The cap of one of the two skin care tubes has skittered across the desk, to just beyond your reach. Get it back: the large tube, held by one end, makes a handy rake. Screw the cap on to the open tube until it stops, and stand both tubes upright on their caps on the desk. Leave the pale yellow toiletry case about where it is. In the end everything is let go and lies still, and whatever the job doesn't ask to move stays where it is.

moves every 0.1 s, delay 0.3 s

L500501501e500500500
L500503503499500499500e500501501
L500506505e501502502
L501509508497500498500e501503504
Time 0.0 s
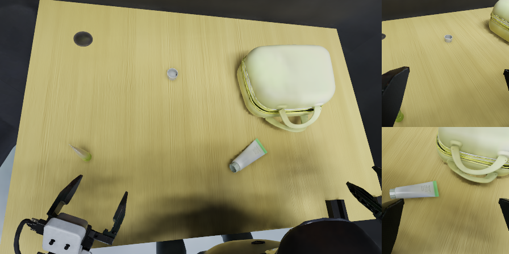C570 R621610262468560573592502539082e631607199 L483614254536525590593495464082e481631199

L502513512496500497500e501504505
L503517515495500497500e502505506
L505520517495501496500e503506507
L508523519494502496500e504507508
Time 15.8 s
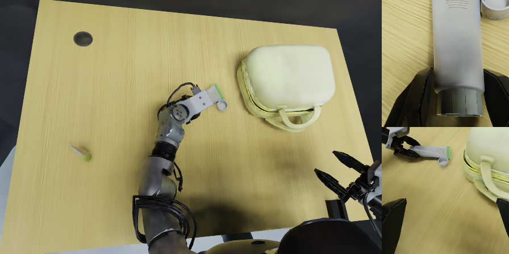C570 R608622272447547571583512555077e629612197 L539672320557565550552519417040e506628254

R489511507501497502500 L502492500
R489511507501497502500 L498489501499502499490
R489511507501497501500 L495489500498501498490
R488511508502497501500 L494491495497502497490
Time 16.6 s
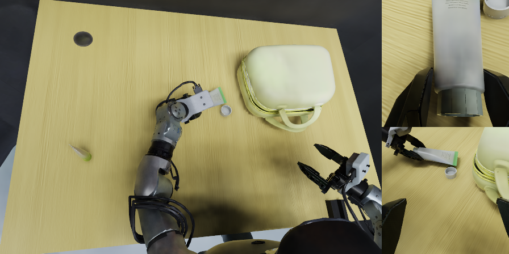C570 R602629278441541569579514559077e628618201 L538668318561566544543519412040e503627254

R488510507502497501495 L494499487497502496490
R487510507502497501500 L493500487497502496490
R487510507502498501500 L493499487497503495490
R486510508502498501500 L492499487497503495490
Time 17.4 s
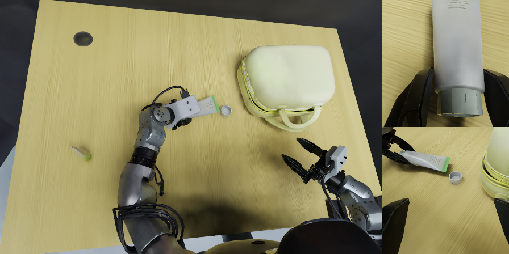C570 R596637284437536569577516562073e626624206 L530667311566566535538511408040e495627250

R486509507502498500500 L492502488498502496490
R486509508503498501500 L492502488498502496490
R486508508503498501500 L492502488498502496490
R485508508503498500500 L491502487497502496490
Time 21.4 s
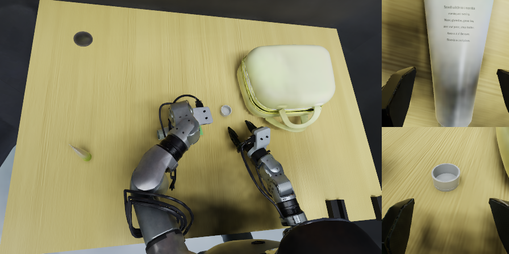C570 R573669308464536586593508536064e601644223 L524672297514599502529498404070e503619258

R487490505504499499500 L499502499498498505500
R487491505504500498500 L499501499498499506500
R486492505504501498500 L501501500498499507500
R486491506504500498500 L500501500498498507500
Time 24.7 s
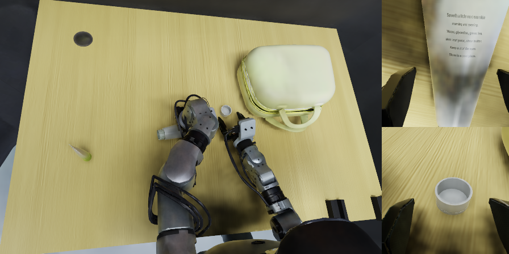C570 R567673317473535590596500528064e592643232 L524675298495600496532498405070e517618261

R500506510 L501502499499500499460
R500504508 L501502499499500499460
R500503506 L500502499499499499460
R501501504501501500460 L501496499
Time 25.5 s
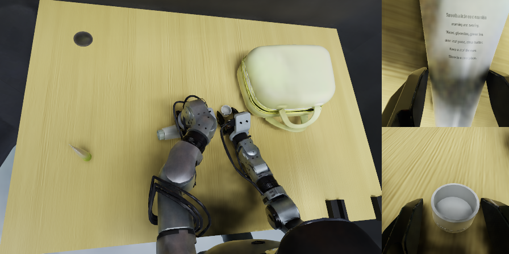C570 R566676322474535590596500528043e588640240 L524676298496600496533497406048e516618261

R501498501500500500465 L512486499501506483490
R499496498500493500490 L514486498502506482490
R498494494500486500490 L515485499502506481490e479494496
R496496489500483500490 L516484499502506481490e482494496
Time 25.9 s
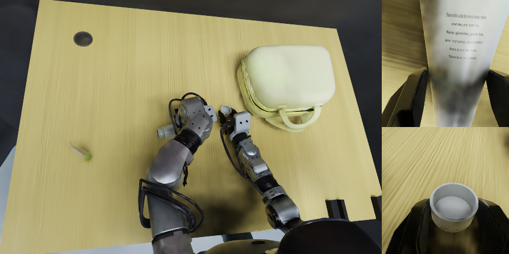C570 R566676323474535590596500528037e589640240 L524671298506600497530496405048e509617260

R492498485499484501490 L515485498502505482490
R492499484499486501490 L517485498502505482490
R493499485500488501490 L517485498502505482490
R493499485500489501490 L516484498502505483490
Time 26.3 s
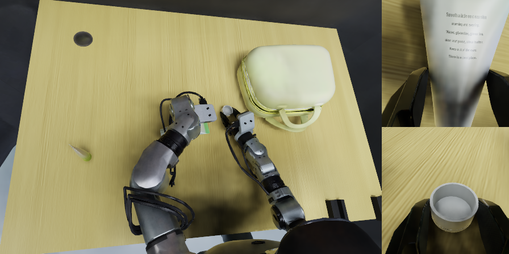C570 R566674321461535585591499542037e592640239 L527668297526597497524491403048e502616259

R494499485500490501490 L515484498503504483490
R494497485500491501490 L515484498503503483490
R494498485500491501490 L515484498503503482490
R494499485499492501490 L515483498502503483490
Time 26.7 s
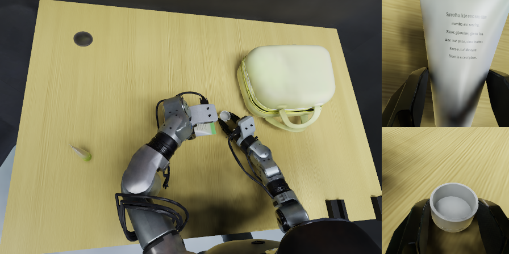C570 R563674316449535578584499555037e596641237 L531664295543590497517488402048e498617257

R495501484499492500490 L515483498502503483490
R496501484499492500490 L515484498503503483490
R496501484499492501490 L514484498503502483490
R496501485499492501490 L514484498503502483490
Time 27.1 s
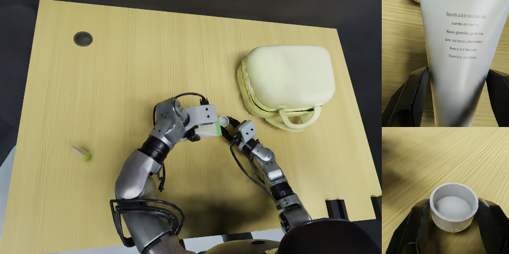C570 R561673311440534573577499564037e598641234 L536661294559581496512486402048e495619254

R495500485500492501490 L514483498503502483490
R495499485500492501490 L514484497503502483490
R496500484500492501490 L515484497503502483490
R496500484499492501490 L515484497503501483490
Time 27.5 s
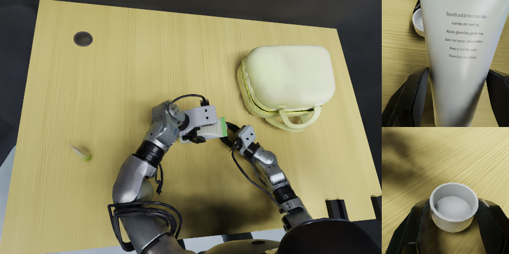C570 R559673306433535566570499571037e600642232 L540658292573569495507485401048e493622252

R496501485499492501490 L515484497504501483490
R498500490499495501490 L511487498503501488490
R498501490500495501490 L511487498503501488490
R499501489499495501490 L511488498503500488490
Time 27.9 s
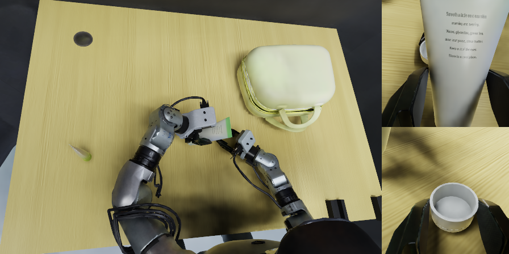C570 R557673301427535559562499578037e602642231 L544656291583555495504485401048e493625250

R499502490499495501490 L510488498503500488490
R499502490499495501490 L509488498503500488490
R499501490499495501490 L509488498503500488490
R500502490499495501490 L509489498503500488490
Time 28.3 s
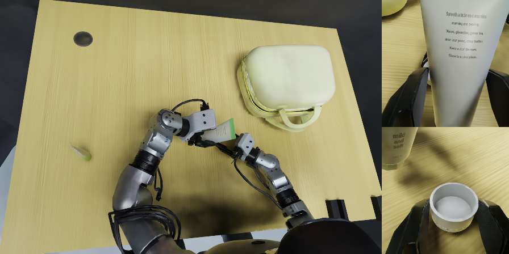C570 R556673298423534553556499583037e603642230 L548654289589545496502486401048e493628248

R500502492499496501490 L508490499503500490490
R500502493499496501490 L507491499503500490490
R501503493499496500490 L506492499503499490490
R501502494499495500490 L505492499502499490490
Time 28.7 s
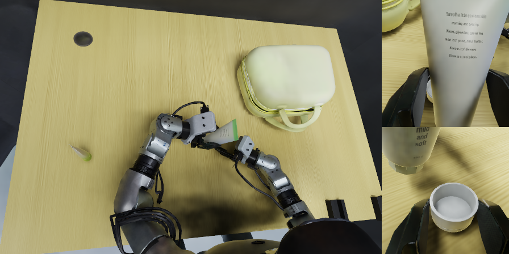C570 R554673295418534547550499587037e603641230 L551652288594533496500488401048e494631246

R500501495499496501490 L505492500502499491490
R501501495499496501490 L504492500502499491490
R501501496 L503493500502499492490
R501501497500496501490 L503494500503499492490
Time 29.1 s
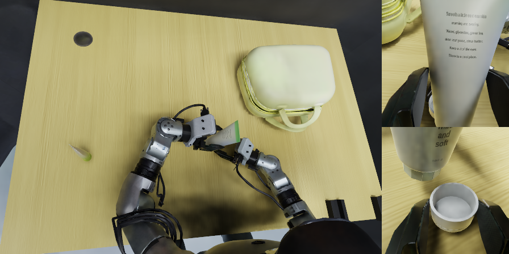C570 R554674293416535542545499589037e604641230 L553652287596526497500489401048e494633245

R501502497500494501490 L504494500503499491490
R501503496499493501490 L504494499503498489490
R501503495499493501490 L504494499503498489490
R500503495499493501490 L504494500503498489490
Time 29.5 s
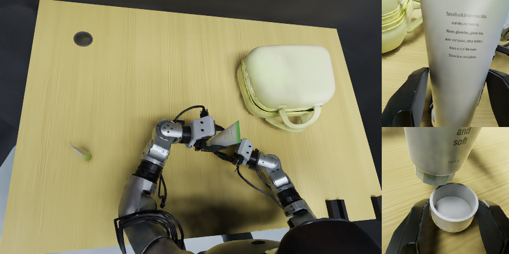C570 R553674292413534536538498592037e603641232 L555651287598518498500491400048e496635243

R501502497499496501490 L503495500504498488490
R501501498 L502496500504497486490
L501497500505497485490
L500497501504497490490
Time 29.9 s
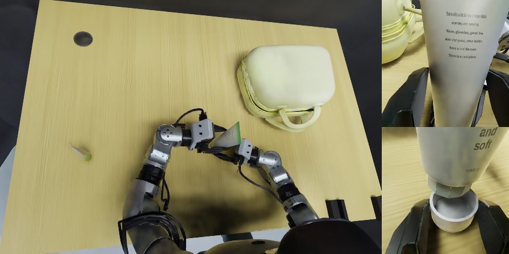C570 R553675290411534529530499595037e603640235 L556651286600508501501493400048e498637242

L499497501503498495490
R502501500 L499497500
R502501500 L499497500
R502501500 L499497500
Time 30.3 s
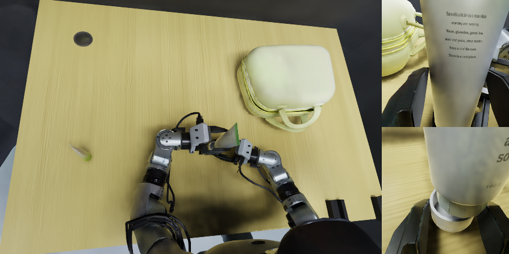C570 R552675290410534528529499596037e602640235 L558651286600496503503497400048e501640241

L499497500
L500497500
L500498500
hold
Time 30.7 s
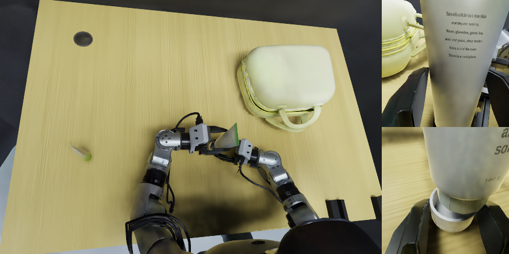C570 R553675290410534528530500595037e602640235 L557651286600495504504498400048e501640240

hold
hold
hold
L499502499
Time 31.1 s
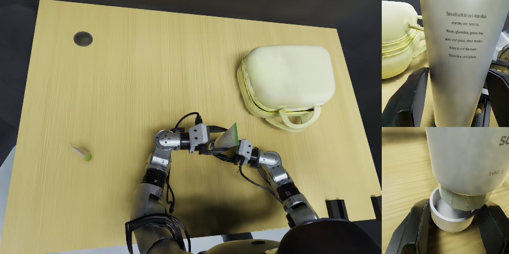C570 R553675290410534528530500595037e602640235 L557650286600494504504498400048e501640240

L497504499
L496506499
L496507500
L498505500
L499505500
L499505500
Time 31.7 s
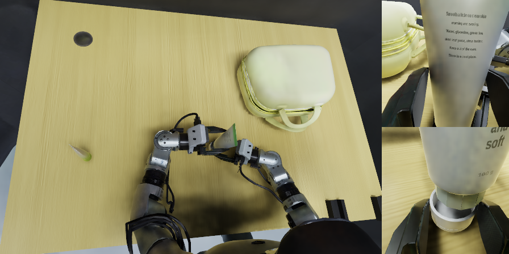C570 R553675290410534528530500595037e602640235 L556651286600494504504498400048e501640240

L499506500
L499506500
L499505500
L500506500
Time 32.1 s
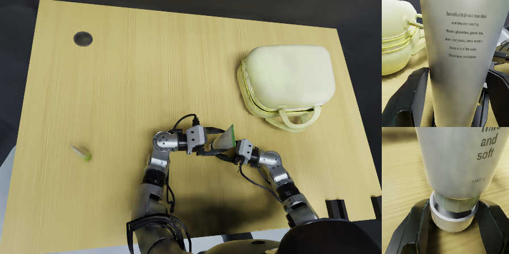C570 R553675290410534528530500595037e602640235 L556653286600493504504498400048e502640240

L500506501
L500505501
L500505500
L501506500
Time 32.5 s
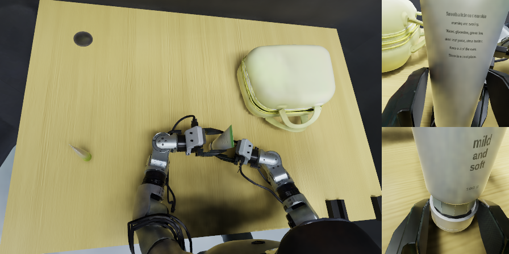C570 R553675290410534528530500595037e602640235 L556654285600493504504498400048e502641240

L501506500
L500506500e500496505
L500504500e499496504
L501502500
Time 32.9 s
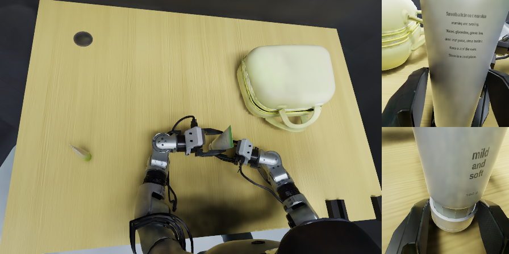C570 R553675290410534528530500595037e602640235 L555656286600493504504498400048e503640241

L501502500
hold
hold
hold
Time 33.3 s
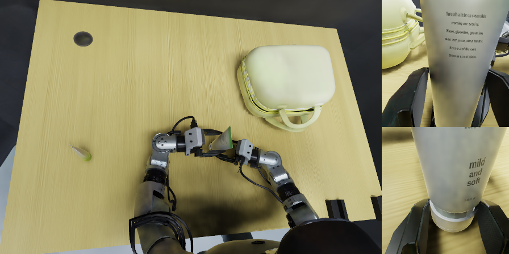C570 R553675290410534528530500596037e602640235 L555656285600493504504498400048e503640242

hold
hold
R500500500500500500505 L500500500500500500530
L500500500500500500530
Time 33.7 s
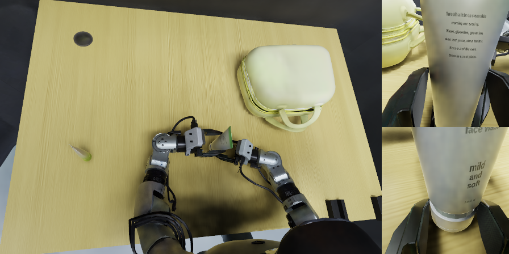C570 R553675290410534528530500596037e602640235 L556657285600494504504498400048e503640242

L500500500500500500524
L500501500499500500506
hold
hold
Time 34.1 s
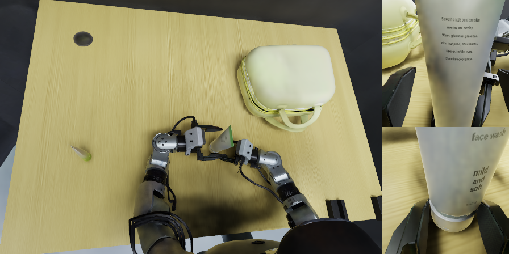C570 R553675290410534528530500595037e602640235 L556656286600494504504498400073e503640242

hold
L494500500
L487500499
L483499499
L484500499
L485499499500500501500
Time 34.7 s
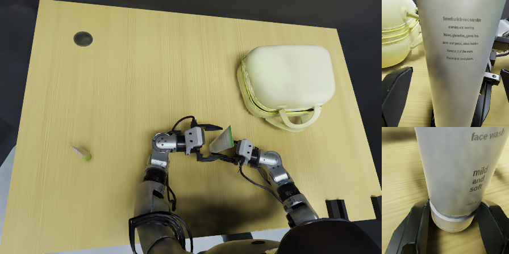C570 R553675290410534528530500595037e602640235 L554656286600494503503498400076e503640242

L486498499499500503500
L489493499498500508500
L494488498497501512500
L499486497497501516496
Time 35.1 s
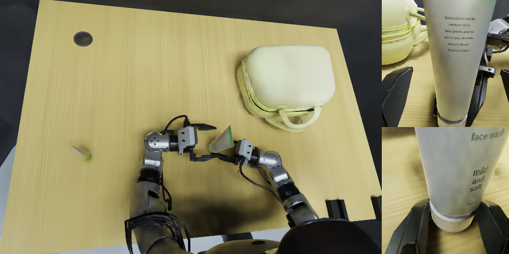C570 R553675290410534528530500595037e602640235 L550656285600495504504498400076e500639241

L501487496496501517500
L501487496496501518495
L501487498496501518500e482474507
L501487498496501519500
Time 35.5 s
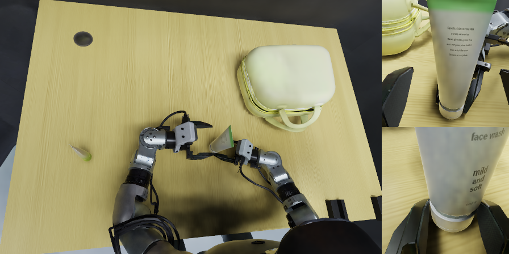C570 R553675290410534528530500595037e602640235 L546652286599510503504495400074e492634240

L501488497496500518500
R500500501500507500500 L502489497495500519494
R500500501500514500500 L501488498496499520494
R500499502500518500500 L500489499496499521493
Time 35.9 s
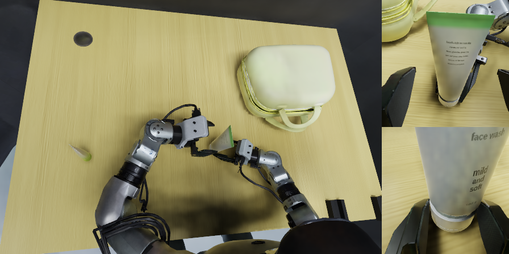C570 R553675290410534528530500595037e603640234 L546647285594533501504493400071e485625243

R500497504501519499500 L500490499496498522500
R500497504501520499500 L500491500496498523494
R500498503501520499500 L501492500496498523500
R500498504501520499500 L501494501496497523494
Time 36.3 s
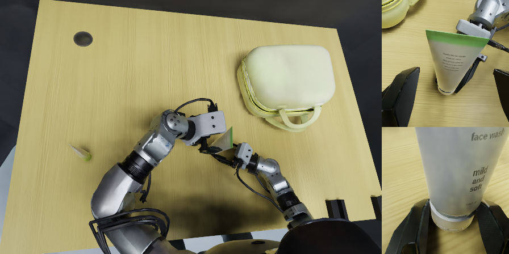C570 R554676289416534542545501589037e603642228 L547641285583555499505491400063e486616248

R500498503501519499500 L500495502497496523500
R501498502500519499500 L500495503497495523494
R501499501500519499500 L500495505497495523495
R500499501501519499500 L501496505498494523493
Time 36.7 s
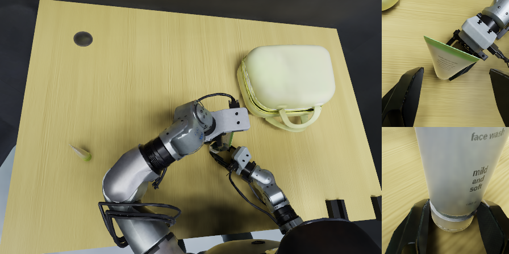C570 R554675290429534562566502575037e601644219 L549636284565576497506490401056e492606256

R498499500501519499500 L500497506498493523495
R497500499500519498500 L500498506499493523493
R497500498500518498500 L500498507500492522495
R496499497501511498500 L500500507500492522500
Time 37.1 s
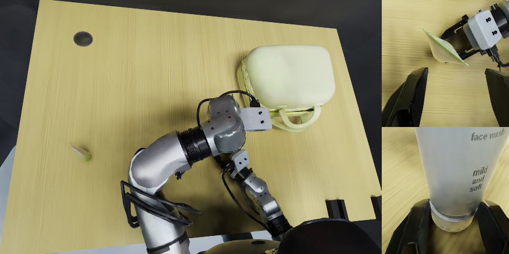C570 R556675291448534578583502555037e596645213 L551633284541591495510491401048e504595261

R495499497501503498500 L499501508500491522500
R494499497 L496503509501490520500
R493498497 L494505509502490518500
R493498497 L494506509503493510500e521496493
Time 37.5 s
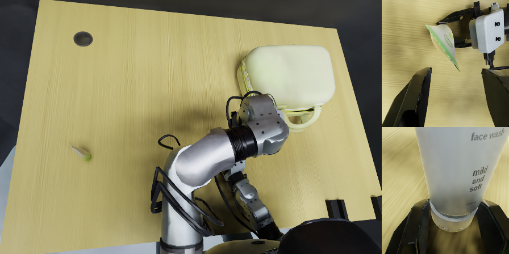C570 R557676291465535587593501537037e591646209 L553633283514599495516493402043e519587262

R493498497 L495505508503495504500e509496496
R495499497 L496506505501496500500
R497500498 L497506505
L498505505
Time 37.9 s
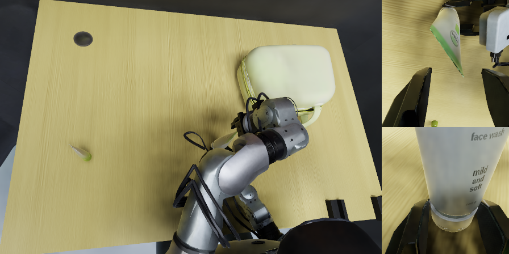C570 R556675291465535587593500538037e590646209 L553635284495600496523497403043e531586259

L499504505
L500504504
L500503504
L499502504
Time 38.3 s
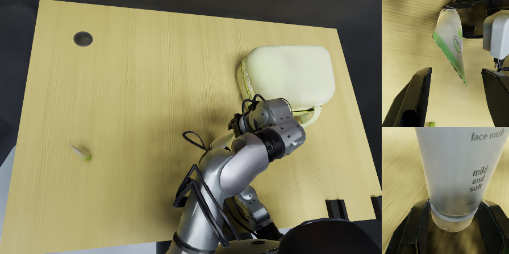C570 R555675290464535587592500538037e590646209 L553638284495600495524497403043e531586259

L499502504
L500503504e501497499
L500503504e501497499
L499502504
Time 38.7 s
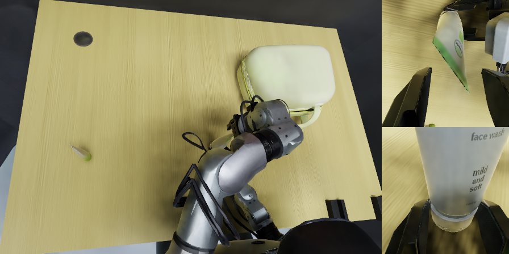C570 R555675290464535587592500539037e590646209 L553640284495600495524497403043e531587260

L498502505
L498502505
L499501504
L499501504
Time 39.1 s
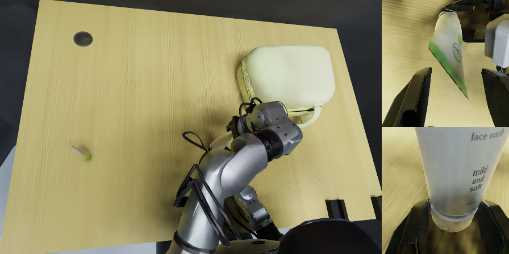C570 R555675290464535587592500539037e590646209 L553641284495600495524496403043e531587259

L499502504
L499501504
L499499504
L499498504
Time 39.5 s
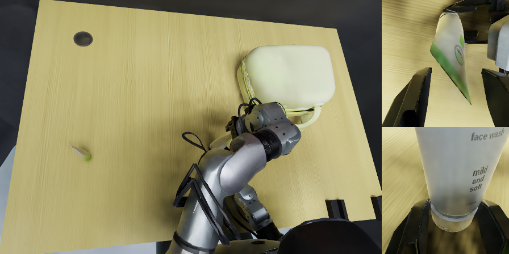C570 R555675290464535587592500539037e590646209 L553643284495600495524497403043e531588260

L499498504
L499498504
L499498504
L499498504
L499499503
L499499502
hold
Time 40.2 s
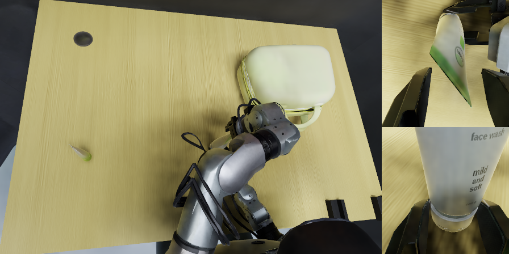C570 R555675290464535587592500539037e590646209 L553643284495600496524497403043e531588260

hold
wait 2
L501501501500500500460
L503501501500500500460
L502501501500503500473
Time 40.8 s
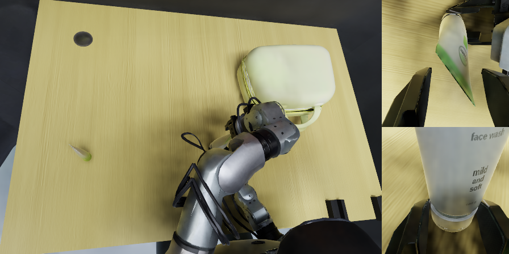C570 R555675290464535587592500539037e590646209 L553643285496600496525498403043e531588260

R500500500500498501500 L501501500500506500490
R500499500500496501500 L501501500500511500494
R500499501500495501500 L501501500500514501494
R500499501500494501500 L501502500500519501494
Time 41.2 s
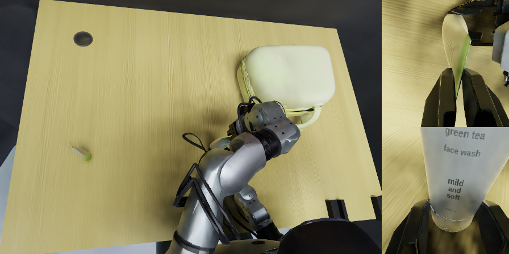C570 R556675290464535586592500538037e591646209 L553643286496600497525498403007e531588260

R500498502501492501500 L501503500501522501494
R500498502501491501500 L501504499501524500494
R500497502501492501500 L502504500501525500494
R500497502501492501500 L502504499500525501494
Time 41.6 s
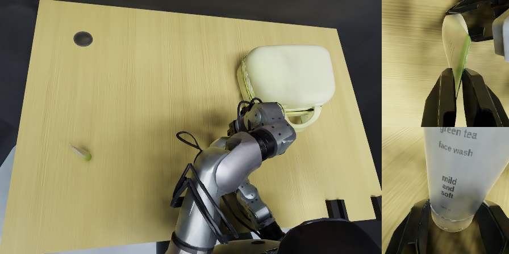C570 R555676290458536584589499545037e592646210 L553643286496600497508497400007e529588260

R500497501501491501500 L502504499500525501494
R500497501501491501500 L501504498500525501494
R500497501501491501500 L501504498500525501494
R500497501501491501500 L502504498500525501494
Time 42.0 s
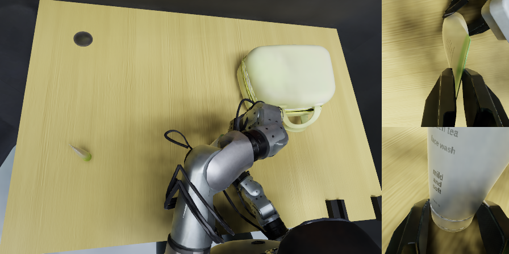C570 R555676290449536578584499555037e596646212 L552644287496600499478498403007e524586261

R499497501501491501500 L502504497500525501494
R499497501500491501500 L502504497500525501494
R499497501500490502500 L502504497499525501494
R499497500500490502500 L503504497499525501494
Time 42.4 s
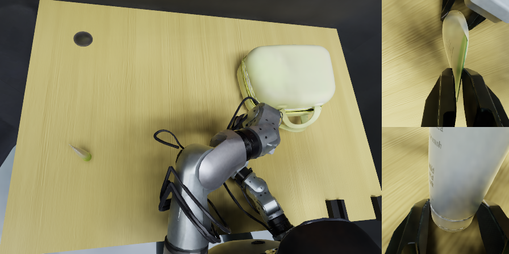C570 R555676290442536573578499562037e598645214 L551644288495600500455498411007e522585261

R499497500501490502500 L503504496499526501494
R499497500501490501500 L503504496499526500494
R499496500501490501500 L503504495498526500494
R499497500500490501500 L504504494498526500494
